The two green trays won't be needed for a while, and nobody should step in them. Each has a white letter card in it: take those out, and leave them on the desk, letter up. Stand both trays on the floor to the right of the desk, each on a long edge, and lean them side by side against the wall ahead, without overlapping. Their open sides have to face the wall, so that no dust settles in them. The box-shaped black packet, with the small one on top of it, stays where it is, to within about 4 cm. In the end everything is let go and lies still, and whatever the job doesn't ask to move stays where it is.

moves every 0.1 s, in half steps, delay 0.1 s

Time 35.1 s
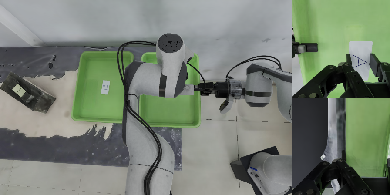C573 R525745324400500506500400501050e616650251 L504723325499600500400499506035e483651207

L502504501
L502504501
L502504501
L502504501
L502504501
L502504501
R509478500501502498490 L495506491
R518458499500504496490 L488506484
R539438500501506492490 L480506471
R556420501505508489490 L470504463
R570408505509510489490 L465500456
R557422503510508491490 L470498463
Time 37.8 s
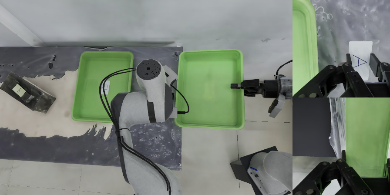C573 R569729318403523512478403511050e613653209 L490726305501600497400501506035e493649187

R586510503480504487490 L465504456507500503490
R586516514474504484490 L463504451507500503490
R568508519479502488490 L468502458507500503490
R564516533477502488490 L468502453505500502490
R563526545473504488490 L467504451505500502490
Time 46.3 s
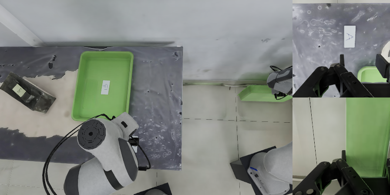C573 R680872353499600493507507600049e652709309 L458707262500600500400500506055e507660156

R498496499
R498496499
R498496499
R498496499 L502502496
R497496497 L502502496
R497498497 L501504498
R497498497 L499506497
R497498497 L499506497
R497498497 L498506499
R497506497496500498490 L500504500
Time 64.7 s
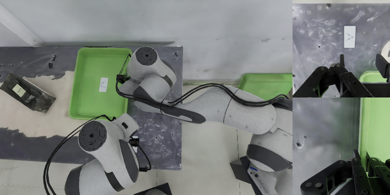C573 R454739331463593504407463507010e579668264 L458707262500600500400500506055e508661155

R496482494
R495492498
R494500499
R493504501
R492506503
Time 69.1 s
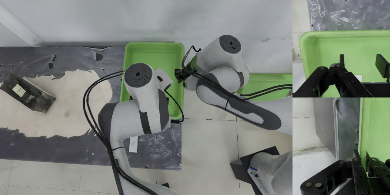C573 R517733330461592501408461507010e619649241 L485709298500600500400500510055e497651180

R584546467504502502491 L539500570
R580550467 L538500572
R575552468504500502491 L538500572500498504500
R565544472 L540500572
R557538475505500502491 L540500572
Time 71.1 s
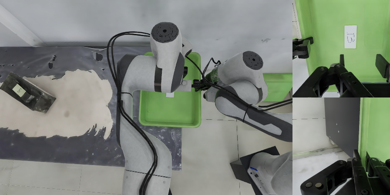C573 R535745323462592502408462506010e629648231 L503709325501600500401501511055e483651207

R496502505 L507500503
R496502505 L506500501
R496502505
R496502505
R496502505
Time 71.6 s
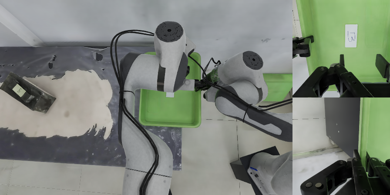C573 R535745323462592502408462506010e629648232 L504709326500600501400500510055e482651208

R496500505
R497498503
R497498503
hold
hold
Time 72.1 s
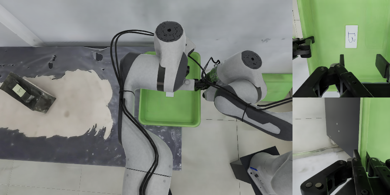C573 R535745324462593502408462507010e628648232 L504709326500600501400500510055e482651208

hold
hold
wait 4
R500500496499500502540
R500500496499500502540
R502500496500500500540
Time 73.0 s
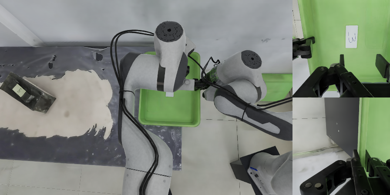C573 R534745324462593502408462506016e628648232 L504709326500600501400500510055e482651208

R502502496500500500540
R502502496500500500531
R502502496500500500523
R502502496500500500514
R503502497500500500506
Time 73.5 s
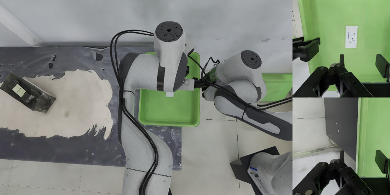C573 R534745324462592503408462506058e628648232 L504709326500600501400500509055e482651208

R503502497
R503502497
R503502497
R503502497
R503502497
R503502497
hold
R498500499500500509505
R493500501501500518505
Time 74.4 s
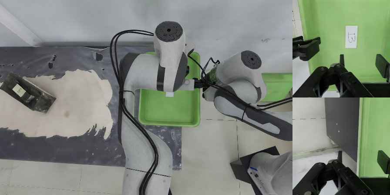C573 R534745324462593502408462507061e629648232 L504709326500600501400500509055e482651208

R485502500503498532513 L498510499
R480504500505498544509 L498522499
R480506500504496550513 L498544499
R483506499505496553506 L500566500
R485504500507498553509 L501584503
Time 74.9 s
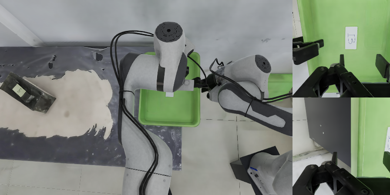C573 R531746324440580503421440507082e632649234 L503712325500600499400500509055e482651208

R486502502507498553500 L502592505
R486498502510498552505 L502592505
R487496505510498552500 L500592504504502500500
R487494505510498552500 L502590505
R485492504509498554500 L502590505
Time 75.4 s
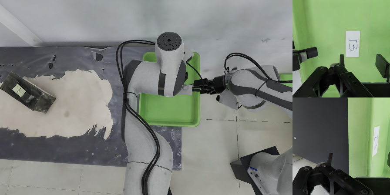C573 R529747324419558505442418507088e636649238 L503725325499600498400500510055e482651208

R485490509509498554500 L501590507
R485494513510500552500 L501590507
R486498516510500552500 L503592508
R486502518512500553500 L502592510
R484504521512502551500 L503584508
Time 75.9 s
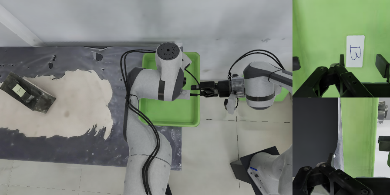C573 R527744321403522504478403505088e633649244 L503740325500600498400500510055e481651210

R485508524512502551500 L505576509
R487514525511504533500 L508562508
R491518526510502517500 L509550509
R491516525509502504500 L509536509504500500460
R493502525508502501500 L509524509506498501460
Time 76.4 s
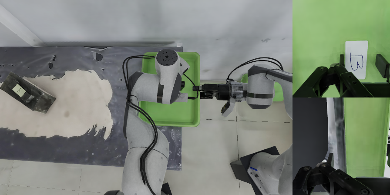C573 R526746321400501505499400504088e622650251 L502750325500600498401501511053e480652212

R492494527508504501500 L509518509505498502460
R494494528508504501500 L509516509505498502460
R495498522506502501500 L508516506504498502466
R496502514 L512520503504498500476
R497506507 L513520501503498499485
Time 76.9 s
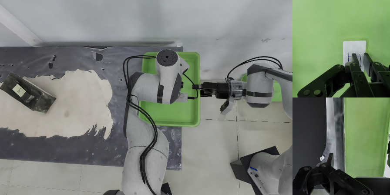C573 R525744324400500506500400501088e621650252 L502749326500600499401500511011e480652212

R497506503 L509520500502500501494
L505518498
L505518498
L505518498
R503496499 L505518498
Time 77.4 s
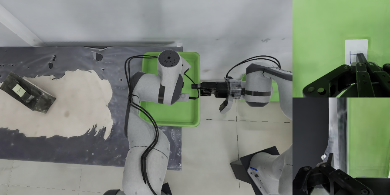C573 R524746325400501506499400501088e619650253 L503750326499600500401499511000e480652212

R503496499 L505518498
R503496499 L505518498
R503496499 L505518498
R503496499499500502460 L505488498
R503496499499500502460 L505458498
R501496498499500502460 L506444496
R501498498500500500460 L503416497
R501500498500500500460 L501400492
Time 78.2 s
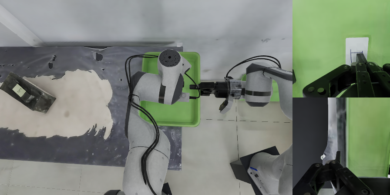C573 R524745325400500506500400501061e619650253 L503748327499600501401499511000e480652212

R501500498500500500460 L500396491
R502502496500500500460 L500416489
R502502496500500500460 L500428489
R502502496500500500460 L500438489495502496500
L500442489495502496500
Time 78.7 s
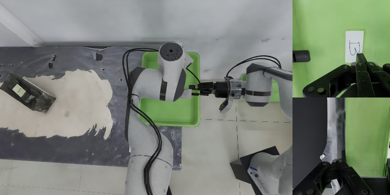C573 R524745325400500506500400501050e619650253 L503736327498600502400498509000e482651209

L500446489495502496500
L502450490495504496500
L502452490495504496500
L502454490495504496500
L501454487495504496500
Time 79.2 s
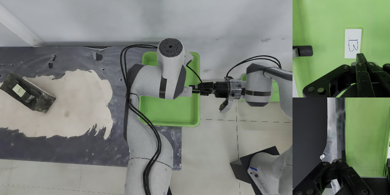C573 R524745325400500506500400500050e619650253 L503730327498600502400498509000e482651209

L501456487495504496500
L501462487497504497500
L501468487497504497500
L501472487497504497500
L501474487495504496500
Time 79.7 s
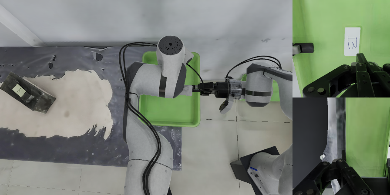C573 R525745325400500506500400500050e619650253 L503728327498600502400498509000e482651208

L501474487495504496500
L500478489
L501484494
L500492496
hold
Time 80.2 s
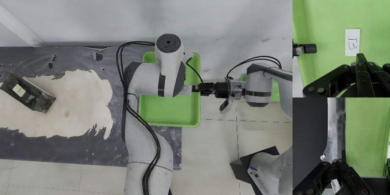C573 R525745324400500506501400500050e619650253 L504724326500600500401500510000e483651208

hold
L499504502
L499504502
L499504502
L499504502
L499504502
L499504502
L499504502
L499504502
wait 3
L499510502502500501514
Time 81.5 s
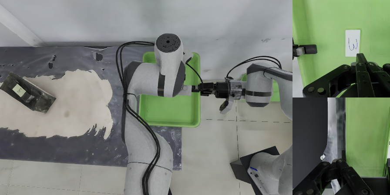C573 R525745324400500506501400500050e619650253 L503724326500600500401500510000e482651208

L501520503502500501509
L501540503502500501525
L503558503502500501516
L502572505504500502533
L504578506504500502524
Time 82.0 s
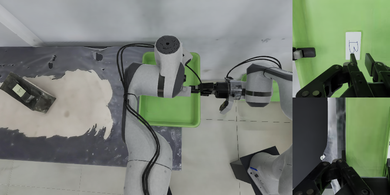C573 R525745324400500506500400500050e619650253 L503729325501600498401501510026e482651208

L504578506504500502525
L504576506505500502516
L503574508505502504509
L503574508507502505500
L505564509507500505500
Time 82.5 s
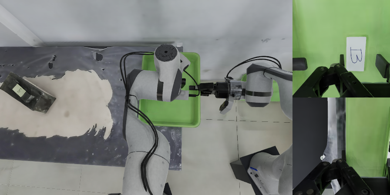C573 R525745324400500506500400500050e619650253 L503744325502600498401502511056e481651211

L506556507505500504500
L506544507505498504500
L506536507505498504500
L505524509507498505460
L506524507505500504460
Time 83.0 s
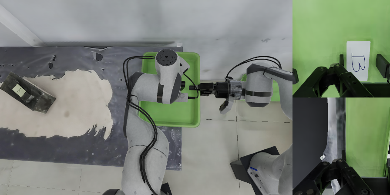C573 R525745324400500506500400500050e619650253 L503750325501600498401502511055e480652213

L507524505505500502460
L510526502504498502460
L511526500502498501465
L512528497502500501475
L515530496500500500484
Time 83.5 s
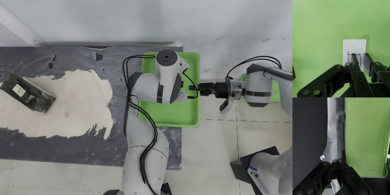C573 R525745324400500506500400500050e619650253 L502749326500600500401500511012e480652212

L515530496500500500493
L515530496
L515530496
L515530496
L515530496
L515530496
L515530496
L515530496
L515492496
L515456496
L515420496
L513384495
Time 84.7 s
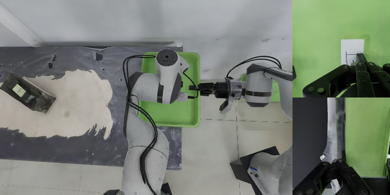C573 R525745324400500506500400500050e619650253 L503748326501600500401501511000e480652212

L506358496
L504346495
L502384495
L501424494
L499460493
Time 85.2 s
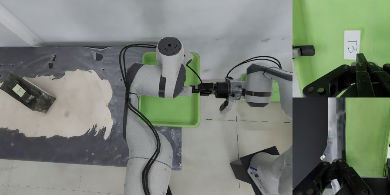C573 R525745324400500506500400500050e619650253 L504729327500600501401500510000e482651209

L499480493
L498484495
L498484495
L497482497
L499484497
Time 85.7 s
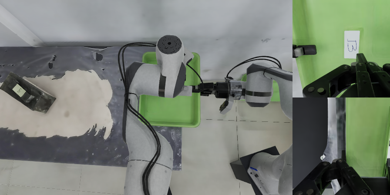C573 R525745324400500506500400500050e619650253 L504727326500600500401500511000e482651208

L501488498
L501494498
hold
hold
hold
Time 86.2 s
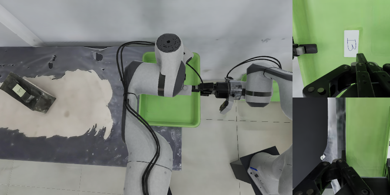C573 R525745324400500506500400501050e619650253 L504725326500600500401500511000e482651208

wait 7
L498514499499500502514
L500524500499500502509
L502542501502500501526
L504558506502498501517
L504570511504498502533
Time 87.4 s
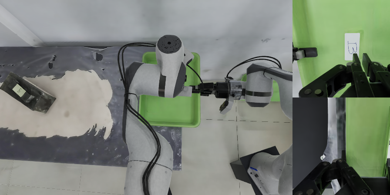C573 R525745324400500506500400501050e619650253 L504728325500600498401500511017e482651208

L505576513504498500524
L505578518504498500525
L505578519504498500516
L505580519505498502509
L505580519505498502500
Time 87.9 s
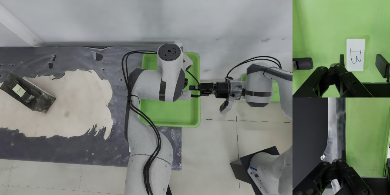C573 R525745324400500506500400501050e619650253 L505740324501600498401501512055e482651209

L505570519505498502500
L505560519
L502546521505498502500
L502538521505498502500
L503526519505498502460
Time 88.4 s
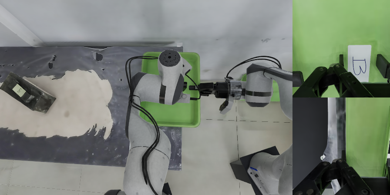C573 R525745324400500506500400501050e619650253 L505750324501600498401501511057e480652212

L503526519505498502460
L505526518504498500460
L511528514503498499460
L514530513503500499465
L519532511501500498475e491506520
